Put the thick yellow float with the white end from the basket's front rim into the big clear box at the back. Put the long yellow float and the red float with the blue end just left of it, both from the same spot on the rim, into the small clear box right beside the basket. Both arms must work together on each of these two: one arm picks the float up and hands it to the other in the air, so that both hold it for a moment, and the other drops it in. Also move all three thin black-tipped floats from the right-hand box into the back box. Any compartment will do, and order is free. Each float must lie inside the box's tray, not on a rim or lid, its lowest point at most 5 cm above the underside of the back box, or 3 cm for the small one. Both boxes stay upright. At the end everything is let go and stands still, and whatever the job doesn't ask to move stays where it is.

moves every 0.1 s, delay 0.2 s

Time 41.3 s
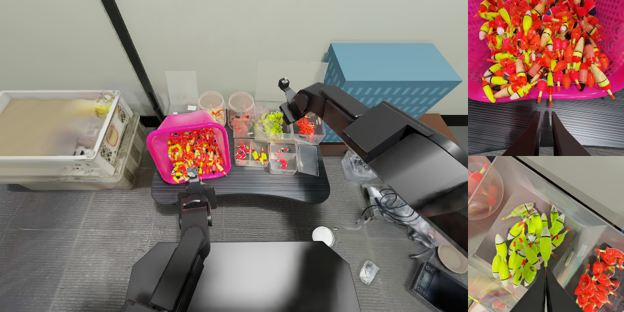C560 R552646376481593531586500552000e589571294 L478653316489562577599501514012e455606210

R485508501
R486506499 L498499501
R487504499
R487501499
R486500499
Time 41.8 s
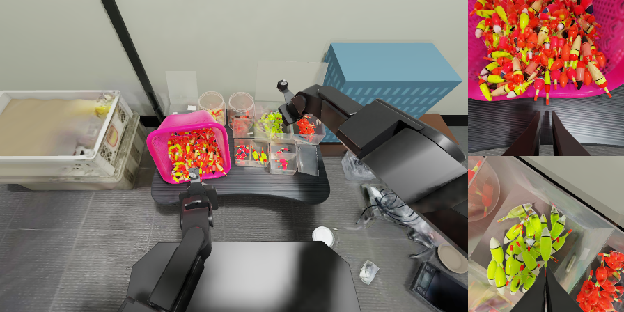C560 R552648377481593531586500552000e586570296 L479654315489563577599500513012e453606211

R485500499
R486501499
R488501499
R494500499
hold
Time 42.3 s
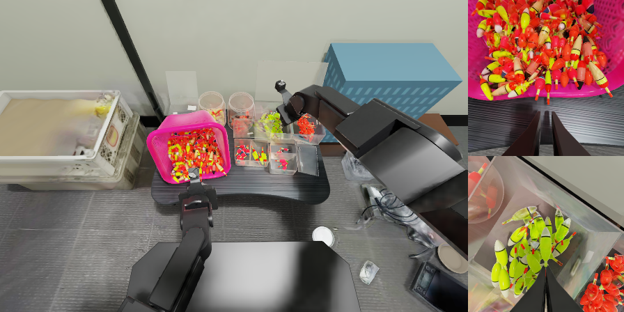C560 R550648377480593531585501553000e585570296 L479654315489563577599501514012e453606211

hold
hold
R501501500500500500517 L499501502
R501500500500500500517 L500502504
R501501500500500500514 L499505507
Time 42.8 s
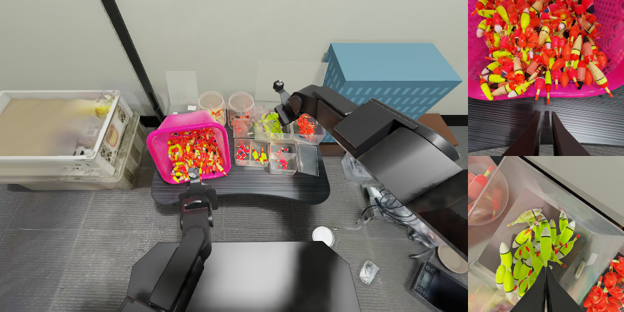C560 R549648377480593531585501553002e584570296 L479654315489563577599500514012e453606212

L499508507
L498508505
L499507504e495501509
L499507504e495500509
L499507506
